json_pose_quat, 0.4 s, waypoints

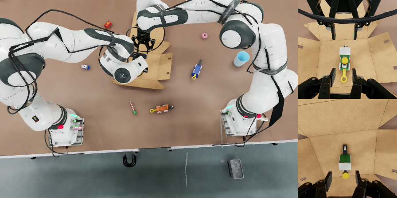R 386 32 118, -33 10 -94, -29 -96 0, 55. L 285 60 119, 55 -17 -82, -30 -96 0, 41. Camera -255 16 1139, 31 0 -95, -6 -100 -1
{"right": {"position": [0.386, 0.032, 0.118], "rotation": [0.026, -0.974, 0.142, 0.175], "gripper": 0.055}, "left": {"position": [0.285, 0.060, 0.119], "rotation": [0.045, 0.942, -0.143, 0.299], "gripper": 0.041}}

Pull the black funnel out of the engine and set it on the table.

{"right": {"position": [0.375, 0.034, 0.087], "rotation": [0.027, -0.974, 0.142, 0.174], "gripper": 0.056}, "left": {"position": [0.286, 0.060, 0.119], "rotation": [0.045, 0.943, -0.142, 0.298], "gripper": 0.040}}
